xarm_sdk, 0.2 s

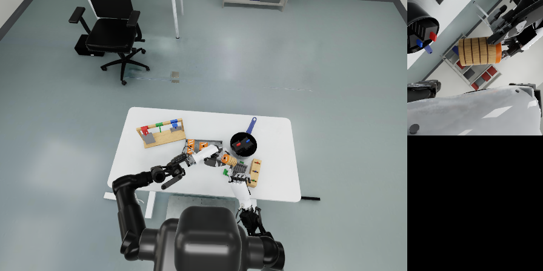R 327 -148 268, 95 14 -27, 9 71 70, 85, tips -50 84 194, -50 197 178, -63 128 153, -84 130 144, -104 131 134. L 380 -98 245, -35 -94 0, 89 -33 31, 45, tips 39 119 193, 42 188 193, 56 130 159, 76 134 150, 96 137 141. Camera 67 10 1147, 43 2 -90, 7 -100 2
right.set_servo_cartesian([326.9, -148.4, 267.9, 111.0, 41.8, 112.5])
right.set_gripper_position(735)
right.move_thumb(-50.2, 83.8, 193.7)
right.move_index(-50.4, 197.1, 178.1)
right.move_middle(-63.5, 128.2, 152.5)
right.move_ring(-83.9, 130.4, 144.1)
right.move_little(-103.5, 130.9, 133.8)
left.set_servo_cartesian([380.2, -97.6, 245.3, 90.7, 71.9, -19.6])
left.set_gripper_position(413)
left.move_thumb(38.7, 118.7, 193.2)
left.move_index(42.5, 187.8, 193.1)
left.move_middle(55.6, 130.4, 158.9)
left.move_ring(75.7, 134.4, 150.0)
left.move_little(95.5, 137.3, 140.7)

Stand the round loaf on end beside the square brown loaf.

right.set_servo_cartesian([326.4, -152.3, 268.1, 110.9, 41.4, 111.7])
right.set_gripper_position(769)
right.move_thumb(-50.3, 84.1, 193.8)
left.set_gripper_position(0)
left.move_thumb(38.7, 118.1, 193.3)
left.move_index(42.4, 188.1, 193.0)
